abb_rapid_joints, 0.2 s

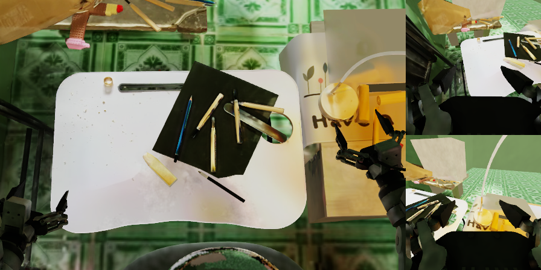R joints -98 67 55 119 26 -10 -25, 423 -327 171, 93 26 -26, 28 -96 2, 92. L joints 122 -65 -71 -134 -34 26 24, 299 341 159, 78 -21 -59, -26 -97 0, 92. Camera 119 16 1220, 25 -1 -97, -4 -100 0
T_ROB_R: MoveAbsJ [-97.8,66.5,55.4,118.9,25.7,-9.9,-25.3], vmax, fine, tool0;
T_ROB_R: g_MoveTo 92.2;
T_ROB_L: MoveAbsJ [122.2,-64.6,-71.0,-134.5,-34.3,25.5,23.9], vmax, fine, tool0;
T_ROB_L: g_MoveTo 92.2;

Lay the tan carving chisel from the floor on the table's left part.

T_ROB_R: MoveAbsJ [-97.3,66.8,53.7,120.3,24.5,-12.5,-23.2], vmax, fine, tool0;
T_ROB_R: g_MoveTo 80.2;
